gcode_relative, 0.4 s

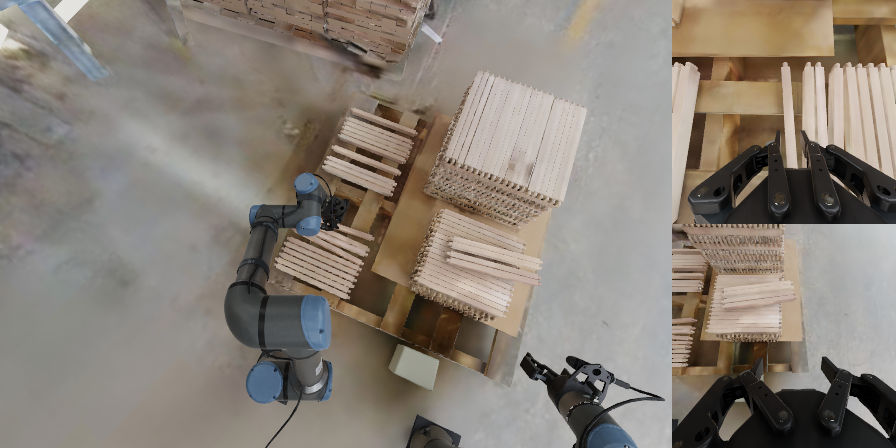R 371 -364 510, 45 -3 -89, 0 -100 3, 87. L 599 315 175, 1 -38 -93, -100 -2 0, 32. Camera 238 162 1439, 27 12 -96, 40 -92 0

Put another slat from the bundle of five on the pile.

T1 G91 G1 X0.0 Y0.0 Z0.0 A0.0 B0.0 C0.0 S87.6
T2 G91 G1 X0.3 Y1.1 Z-28.8 A0.0 B0.0 C0.0 S31.9
